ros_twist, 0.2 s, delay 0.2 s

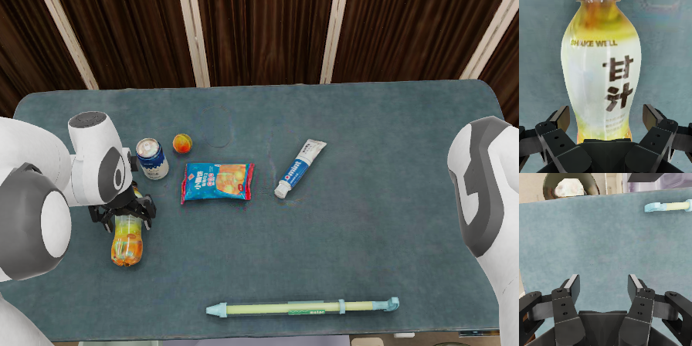R 351 -442 282, -1 1 -100, 2 100 1, 54. L 401 295 44, -26 -3 -96, 11 -99 0, 81. Camera -8 -46 1052, 49 3 -87, 4 -100 -1

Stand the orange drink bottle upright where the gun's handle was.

right_twist: {linear: {x: 0.000, y: 0.000, z: 0.000}, angular: {x: 0.00, y: 0.00, z: 0.00}}
right_gripper: {position: 0.054}
left_twist: {linear: {x: 0.000, y: 0.000, z: 0.000}, angular: {x: 0.00, y: 0.00, z: 0.00}}
left_gripper: {position: 0.081}
